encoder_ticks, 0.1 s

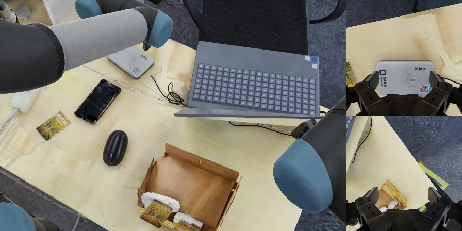R joints -204 -116 115 -90 -89 18, 337 -248 304, 1 1 -100, -66 -75 -2, 85. L joints -188 -63 98 -124 -90 6, 628 298 76, 0 0 -100, -25 -97 0, 85. Camera 12 -120 984, 42 20 -88, 43 -90 0
-273,731,3361,1024,1033,2251,85,-93,1329,3159,634,1024,2122,85

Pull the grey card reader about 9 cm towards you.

-273,731,3361,1024,1033,2251,85,-92,1395,3107,620,1024,2122,85
